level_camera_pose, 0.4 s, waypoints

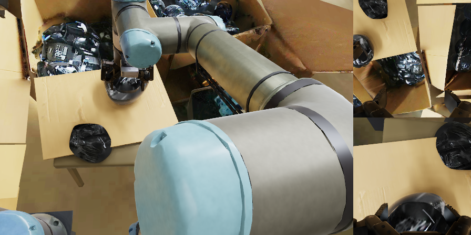R -19 674 440, 2 99 -14, -99 0 -13, 86. L -290 379 379, -2 88 47, -100 1 -6, 87. Camera 1000, 18 87 46, 98 -20 0
R495668360502599486401500487086 L428595345498588547400501494087

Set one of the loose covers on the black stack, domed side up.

R495669360502599486401500487088
